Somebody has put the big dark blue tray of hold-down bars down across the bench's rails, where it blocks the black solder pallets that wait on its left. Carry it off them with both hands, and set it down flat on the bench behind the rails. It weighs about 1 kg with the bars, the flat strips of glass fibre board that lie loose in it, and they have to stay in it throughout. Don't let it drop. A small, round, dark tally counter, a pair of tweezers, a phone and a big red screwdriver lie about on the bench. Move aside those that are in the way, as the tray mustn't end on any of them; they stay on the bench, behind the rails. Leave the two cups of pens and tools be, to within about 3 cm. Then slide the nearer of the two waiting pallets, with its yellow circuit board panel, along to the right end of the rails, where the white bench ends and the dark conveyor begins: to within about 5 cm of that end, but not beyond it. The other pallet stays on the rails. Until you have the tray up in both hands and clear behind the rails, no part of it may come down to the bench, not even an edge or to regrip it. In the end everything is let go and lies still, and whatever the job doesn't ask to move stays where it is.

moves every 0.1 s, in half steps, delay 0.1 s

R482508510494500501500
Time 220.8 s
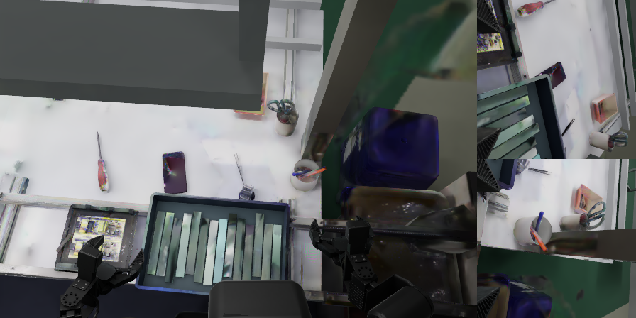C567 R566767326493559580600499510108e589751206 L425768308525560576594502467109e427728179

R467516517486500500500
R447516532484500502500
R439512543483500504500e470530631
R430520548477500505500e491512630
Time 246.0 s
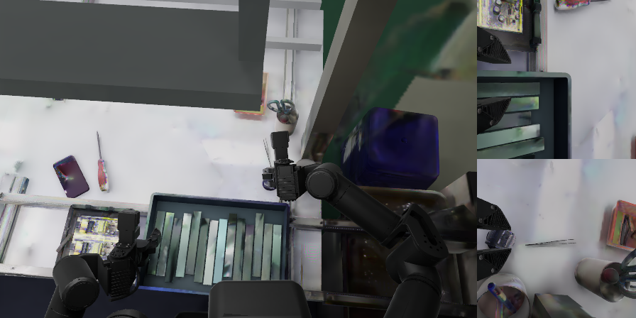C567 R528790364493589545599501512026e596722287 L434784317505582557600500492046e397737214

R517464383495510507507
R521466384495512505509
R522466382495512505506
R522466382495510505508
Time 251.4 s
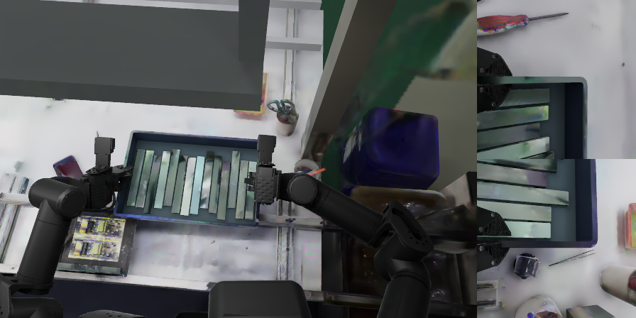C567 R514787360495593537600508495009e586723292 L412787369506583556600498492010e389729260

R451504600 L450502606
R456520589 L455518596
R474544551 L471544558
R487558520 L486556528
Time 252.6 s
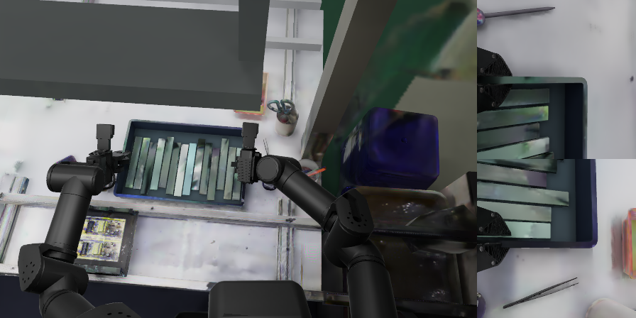C567 R505812380495592538600508495010e559721298 L403811390506582557600498492010e400731277

R497506493 L494502499
R497506493 L494502499
R497506493 L494502499
R497506493 L494502499
R497506493 L494502499
R497506493 L494502499
R497506493498500500524 L494502499499500504524
R497506493498500500524 L494502499499500504524
R497504495500500500521 L496502499500500502521
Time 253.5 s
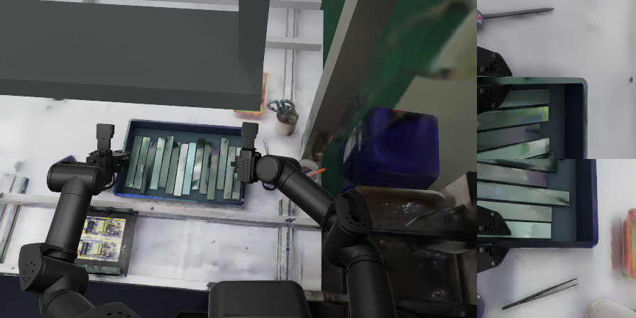C567 R504812380495592538600508495018e558721298 L402812390505582557600500492019e400731277

R498500500500500500508 L502500500500500498509
hold
hold
R500498502
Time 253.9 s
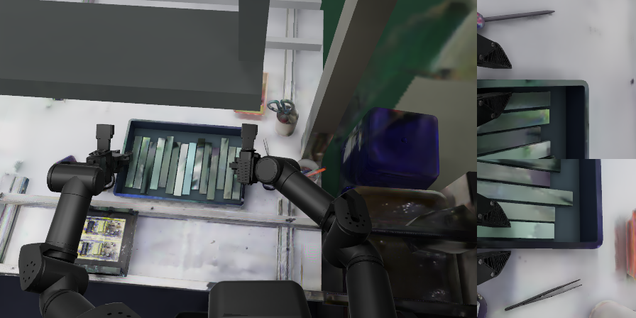C567 R504813379495593537600508495032e559722298 L402812390504582557600500492033e399731277

R500498502
R499472492 L498474488
R499448480 L496446473
R507416465502500502508 L470428447498502500496
R517400452502500502508 L453426424496504497500
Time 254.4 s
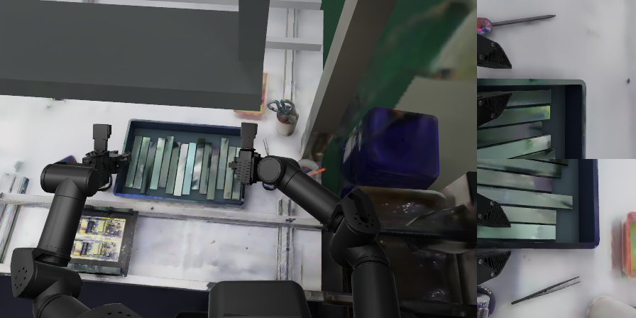C567 R505805376496593537600507495033e564721298 L401805386506582556600498492033e395728273

R528396446501500504519 L425444408494504499491
R535400443499500504515 L420462401492504499492
R536420451500500502518 L416474396490504497489
R528436464502498500511 L416474396490504497492e450422426
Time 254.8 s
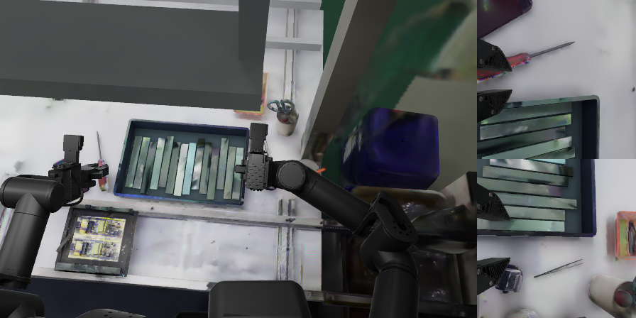C567 R510786365495593537600508494050e581721295 L388794368510584553599494489025e382717258

R515468480502498500507 L412476396490504499489e460412431
R505490495 L422480401490504497492
Re507482505 L448492431492504499494
Re509478507 L443488425490502499494
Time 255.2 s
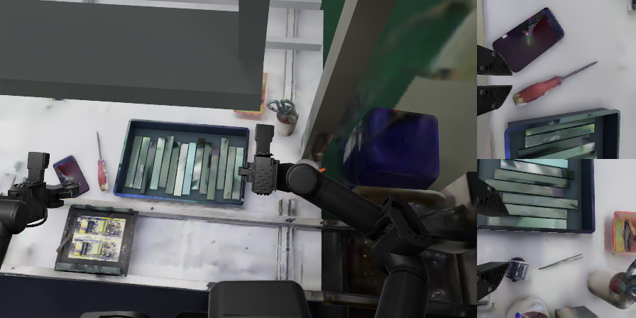C567 R513780362494592538600508495059e586720294 L374789350515587548599491487014e375704245

R506498503 L431478409491502495495
L420482401493502495494
L424494402493502495500
Re507476509 L451522422494500497495
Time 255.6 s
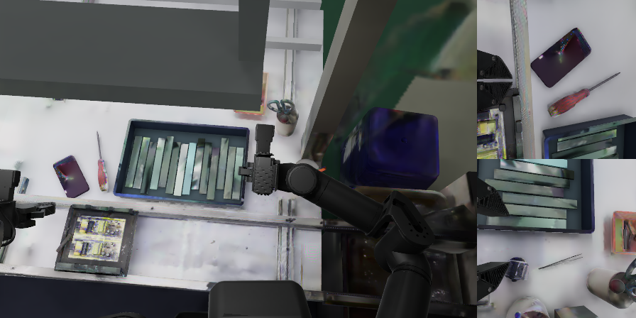C567 R513780362494592538600508495059e587717294 L360786333519589542598486484004e375705235

Re507474509 L468546443
R504498503 L489534468
L496516483
hold
